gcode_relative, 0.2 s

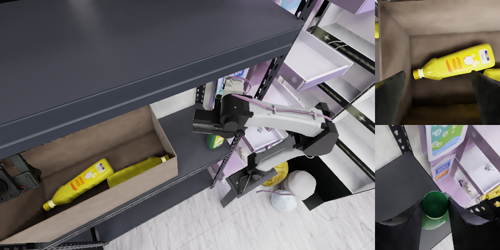R 219 -340 262, 73 -55 -41, -60 -80 1, 32. L 274 336 290, 81 -3 -58, -4 -100 -1, 87. Camera -86 -22 800, 48 -26 -84, -47 -88 0

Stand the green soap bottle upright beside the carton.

T1 G91 G1 X-0.1 Y-0.1 Z-0.7 A-0.2 B-0.1 C0.0 S0.0
